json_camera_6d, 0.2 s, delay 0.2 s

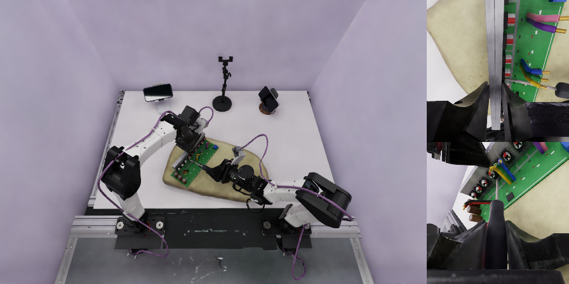R -7 124 928, -75 -40 53, 56 4 83, 26. L -113 35 975, 17 27 95, 82 49 -29, 16. Camera 970, 0 -51 -86
{"right": {"position": [-0.007, 0.124, 0.928], "rotation": [0.354, -0.916, -0.190, 0.557, 0.044, 0.829], "gripper": 0.026}, "left": {"position": [-0.113, 0.035, 0.975], "rotation": [0.545, -0.827, 0.139, 0.821, 0.494, -0.286], "gripper": 0.016}}

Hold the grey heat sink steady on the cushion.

{"right": {"position": [-0.010, 0.115, 0.920], "rotation": [0.378, -0.903, -0.204, 0.532, 0.032, 0.846], "gripper": 0.000}, "left": {"position": [-0.118, 0.063, 0.982], "rotation": [0.553, -0.798, 0.239, 0.824, 0.480, -0.302], "gripper": 0.000}}
